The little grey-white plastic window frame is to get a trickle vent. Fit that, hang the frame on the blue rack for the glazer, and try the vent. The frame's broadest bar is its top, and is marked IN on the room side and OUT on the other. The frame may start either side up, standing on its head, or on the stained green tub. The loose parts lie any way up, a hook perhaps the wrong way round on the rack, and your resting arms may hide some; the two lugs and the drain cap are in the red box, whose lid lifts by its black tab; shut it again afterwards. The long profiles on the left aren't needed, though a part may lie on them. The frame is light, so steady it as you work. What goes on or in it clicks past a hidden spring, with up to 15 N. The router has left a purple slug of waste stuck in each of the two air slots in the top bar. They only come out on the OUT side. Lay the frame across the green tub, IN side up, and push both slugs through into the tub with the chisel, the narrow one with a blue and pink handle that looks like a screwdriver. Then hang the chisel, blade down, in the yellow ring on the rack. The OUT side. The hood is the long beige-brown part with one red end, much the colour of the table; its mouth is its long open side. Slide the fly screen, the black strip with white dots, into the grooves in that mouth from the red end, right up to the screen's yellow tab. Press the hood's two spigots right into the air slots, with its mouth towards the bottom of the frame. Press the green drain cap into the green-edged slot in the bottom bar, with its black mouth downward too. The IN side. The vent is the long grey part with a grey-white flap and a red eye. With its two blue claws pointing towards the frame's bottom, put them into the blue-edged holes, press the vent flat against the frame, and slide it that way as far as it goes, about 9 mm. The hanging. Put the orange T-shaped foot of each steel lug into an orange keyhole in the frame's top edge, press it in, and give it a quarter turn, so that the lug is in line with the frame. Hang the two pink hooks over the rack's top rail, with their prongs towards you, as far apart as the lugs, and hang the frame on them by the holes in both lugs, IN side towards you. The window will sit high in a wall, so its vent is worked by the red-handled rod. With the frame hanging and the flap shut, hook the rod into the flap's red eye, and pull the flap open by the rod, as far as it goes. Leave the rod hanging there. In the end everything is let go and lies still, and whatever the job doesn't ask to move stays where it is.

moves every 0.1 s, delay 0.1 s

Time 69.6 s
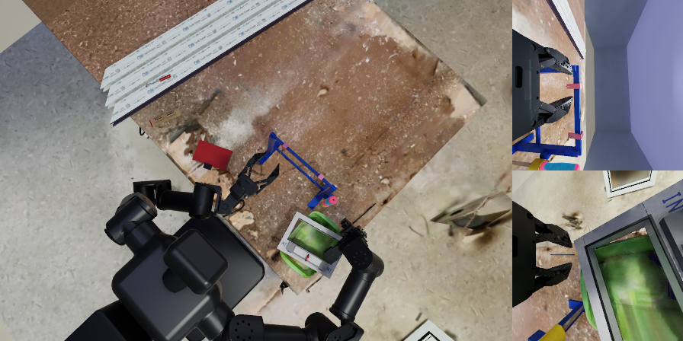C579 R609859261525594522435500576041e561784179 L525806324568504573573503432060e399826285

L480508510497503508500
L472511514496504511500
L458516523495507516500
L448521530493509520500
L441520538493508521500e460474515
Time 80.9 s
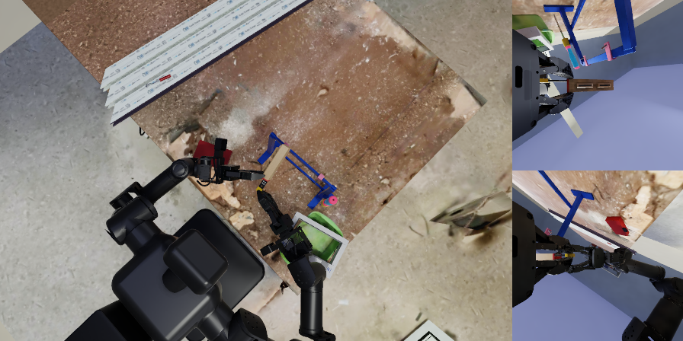C579 R511807294445502584460411476009e547799156 L518799303591462483459412476034e387826274

R507494509 L495504491
R504496506 L497503494
R504497505 L497503495e494497501
R503498503 L499502496e495498503
R503499502 L500502496
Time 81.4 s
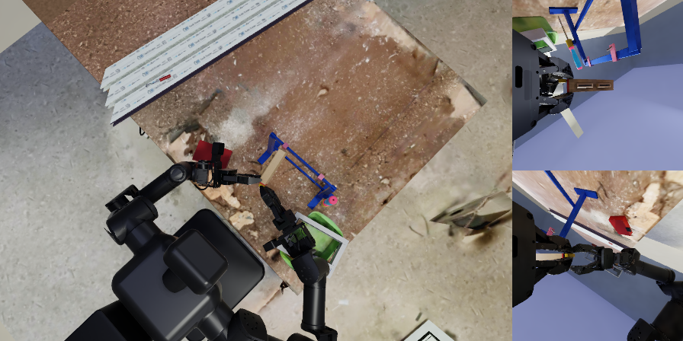C579 R513806297445502583460411476009e548800160 L516800300591462484459412476034e384825272

R502499502 L500501497
R502499502 L500501497
R502499501 L500501497
R502499501 L500501497
R502499501 L500501497
R502499501 L500501497
R502499501 L500500498
R502499501 L500500500
R502499501 L500500500500500500518
R503499501 L500500500500500500518
R503499501 L500500500500500500516
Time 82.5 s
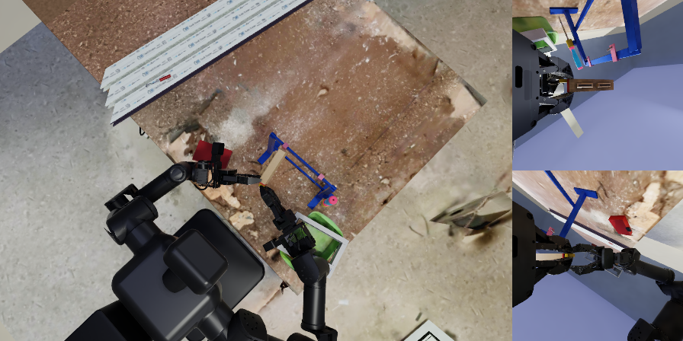C579 R513805297445502584460411476009e548800160 L516800300591462483459412476039e383825272

L501500501500499500508
L501500502
L501501502
L500501502
L500501502
L487506504
L474511506
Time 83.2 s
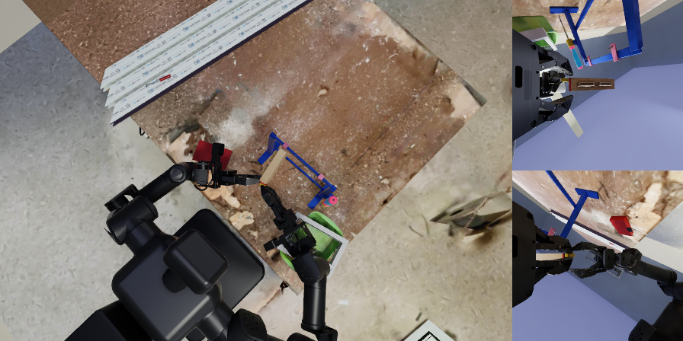C579 R514805298446502584460411476009e549799160 L515800300591462484459412476051e383824272

R502505499497499491493 L474514505501500501500
R504511499495499481493 L479512504502501501500
R506514498493498471493 L485510504510504502509
R506518496491497466492 L490510505518507503509
R508516497491497463493 L497504506522508502507
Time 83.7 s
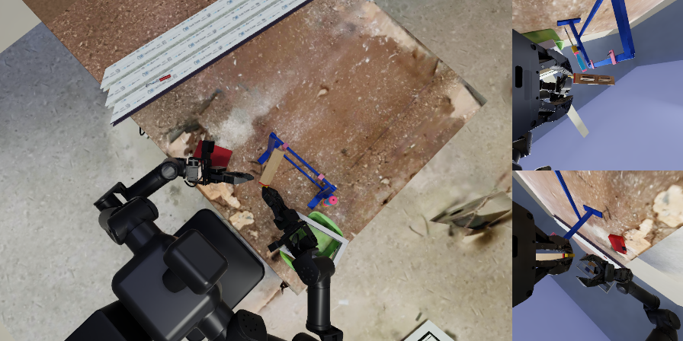C579 R516812297449527582434426483009e553795162 L505806301591465477459414469055e376820275

R508515498491497462493 L502502506523508501500
R507514498492496462492 L504501505528511501500
R505513499492495463492 L505502505533513502500
R504514499491496463492 L506501506535513502500
R504514500492496463493e504496551 L506501506535513502500
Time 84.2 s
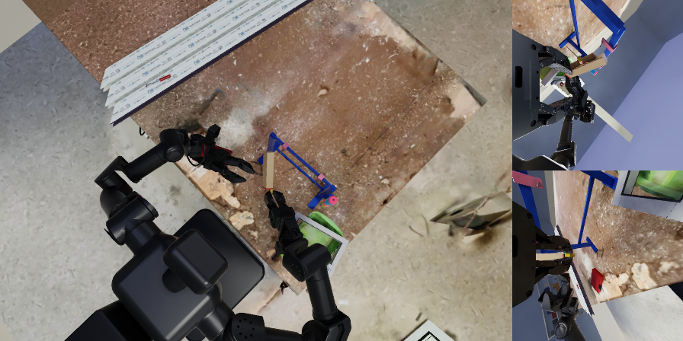C579 R523823294480568571402483489009e559787175 L505809303584488447453436439060e378812297

R502513500492495465493e500495552 L505501506536513502500
R500514500491495467492 L505501506536514502500
R500511502493496474493 L505500504536514502500
R499509502495497481492 L506500505536514502500
R500505501498498490492 L505499504536515502500e521476526
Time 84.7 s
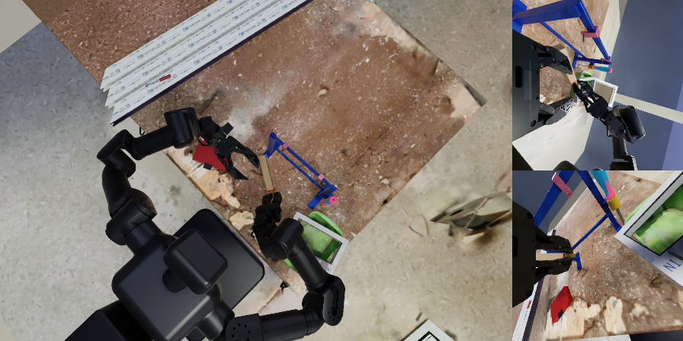C579 R526831294520578560409537483009e560783197 L507813307569533436439480424060e385799317

R498502500e504489503 L505499505535514502500e521478523
Re505488499 L506499504535514502500
R502499499 L505501505536514503500
L505500504536514503500
L505500504535514502500
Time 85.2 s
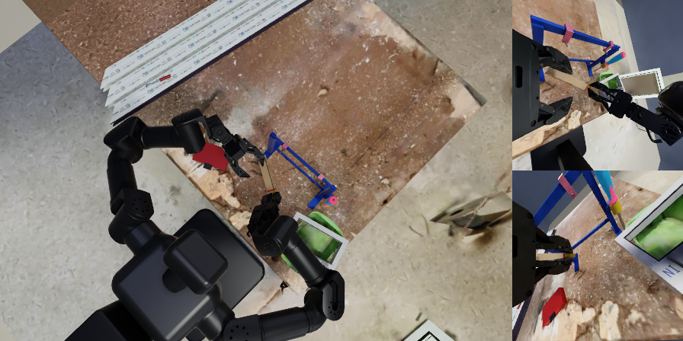C579 R526832294523577559411541481009e560780200 L510815310552573456421521442060e395788328

L504501503534514502500
Re503492500 L504502502532514503500
Re503491500 L503501500524511502500
L503500499517508502500
L501500500509504501500e508500501
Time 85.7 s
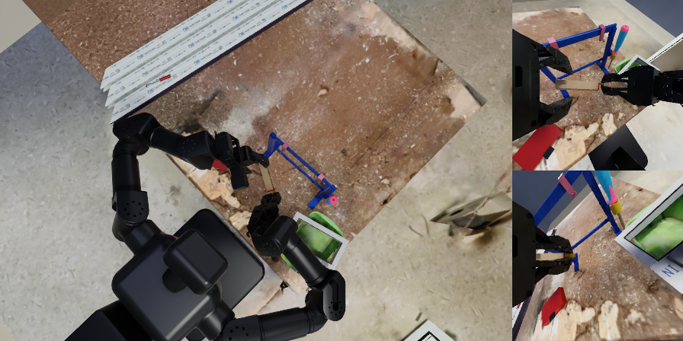C579 R526832294523577559411542481009e561778200 L512817313542590491411540477060e404780333

L501499497502502500500
hold
hold
hold
hold
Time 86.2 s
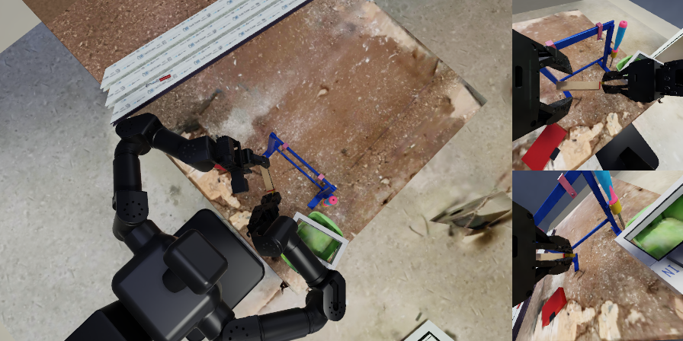C579 R526832294523577559411542481009e561778200 L512816313542591495411540481060e405781333

hold
L505513499501500499490
L511526498501500498490
L511533496500501499492
L510530497
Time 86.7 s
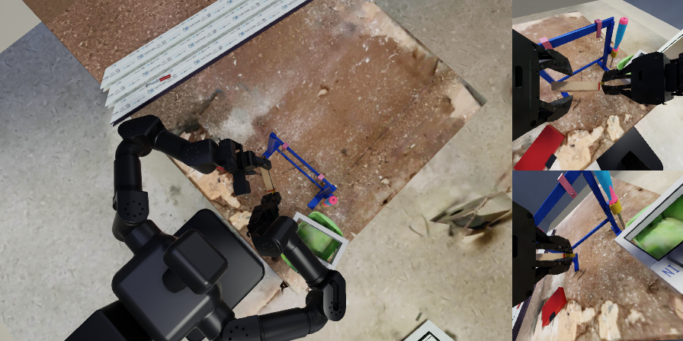C579 R526832294523577559411542481009e561778200 L515822313544590496411543482052e406783332

L507521498
L505514499
L503507501500499499460
L501503501500499499460
L500501501500500500460
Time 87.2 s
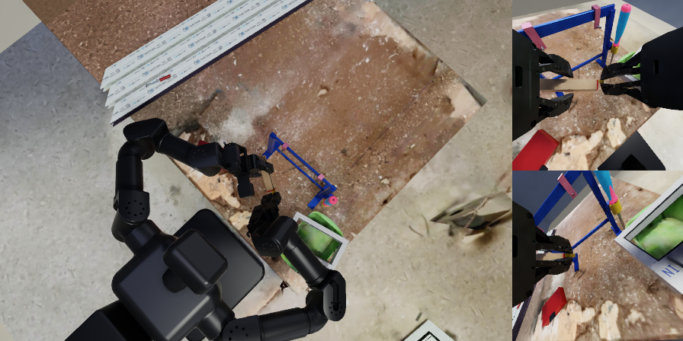C579 R526832294523577559411542481009e561778200 L518830312544589495412543482037e407786331

L500500501500500500468
L500500501500500500468
L500500501500500500468
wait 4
R500500501500500500519
R500500500500500500519
R500500500500500500516
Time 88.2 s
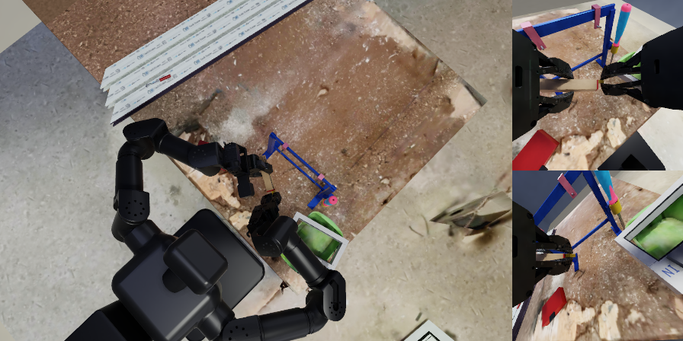C579 R526832294523577559411542481015e561778200 L518830312544589495412543482033e407786331

R500500500500500500507
hold
hold
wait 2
R496489491
R493477482
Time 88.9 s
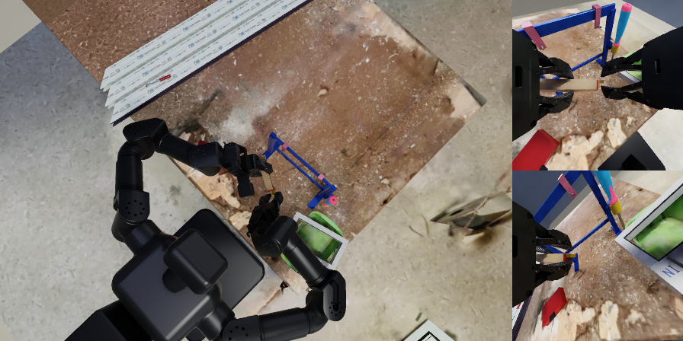C579 R525831293523577559411541481026e561777200 L518830312544589495412543482033e407786331

R496473481499501501500
R499476483499503502500
R504480483497507505540
R506484480493509508540
R515483474490516512540
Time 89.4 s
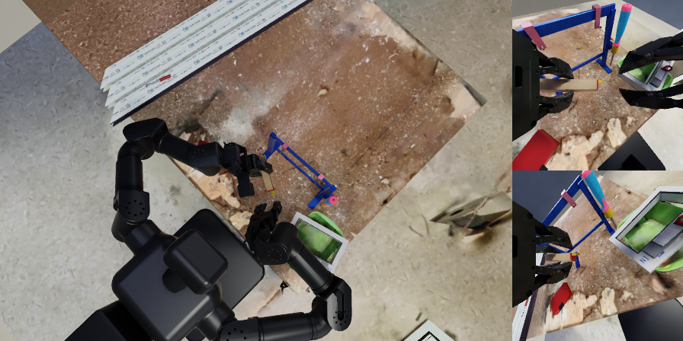C579 R522821282520582553407533484045e564769196 L518830312544589495412543482033e407786331

R520483468487523516533
R524486468487525514521
R524490471489524510512
R522494474491523508500
R521497476493523507500e502485475
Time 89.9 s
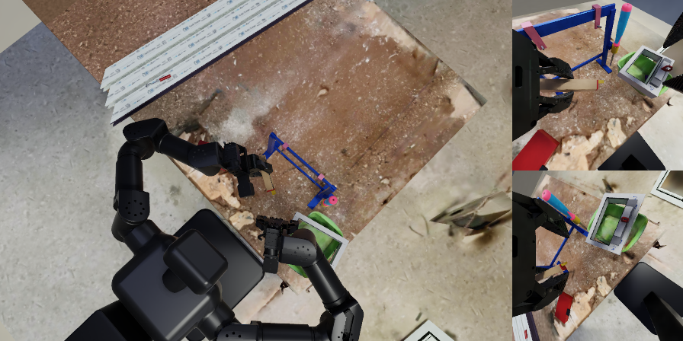C579 R530814267514595527402509518086e567759186 L518830312544589495412543482033e407786331

R519501480494525506500e501487475
R518501483496525505500
R514504485496526506500
R512505487496527507500
R509508487495528508500
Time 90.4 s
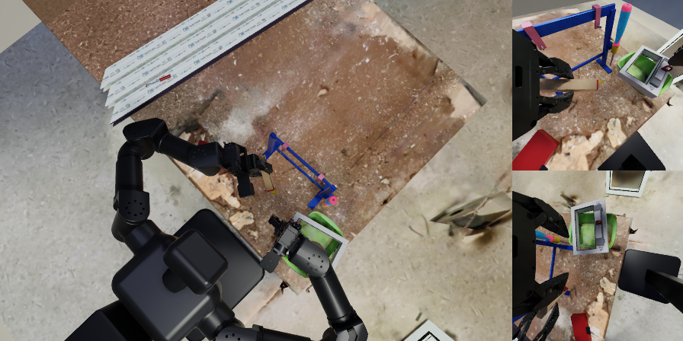C579 R539814259511599513420501560086e567756175 L518830312544589495412543482033e407786331

R508510487494529508500
R509514484493532507500e498498487
R511518481493534505500e498498486
R512518480495530501500
R511518479496526499500
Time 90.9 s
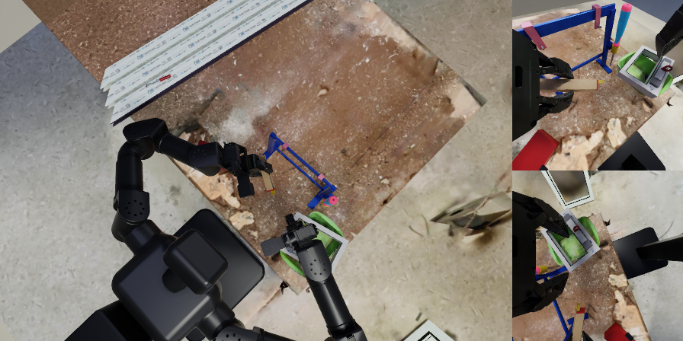C579 R545820252503600500467501594086e566756169 L518830312544589495412543482033e407786331

R513524473496531497500
R516529468496536496500
R517533463498535494500
R519535462500534491500
R512530468500526493500
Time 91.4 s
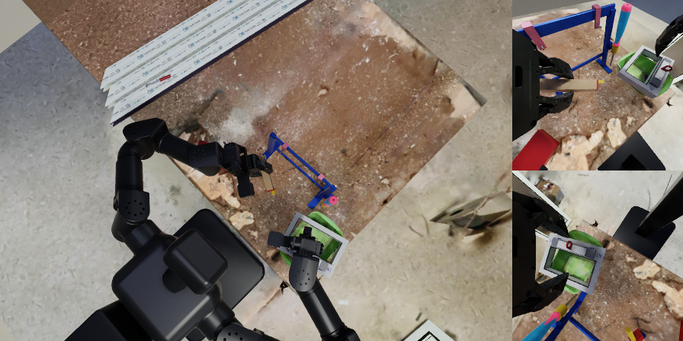C579 R555832239511599494529503596086e565760162 L518830312544589495412543482033e407786331

R506523476500518496500
R503512488500508498500
R499505494e500497500
R499501499e501496501
hold
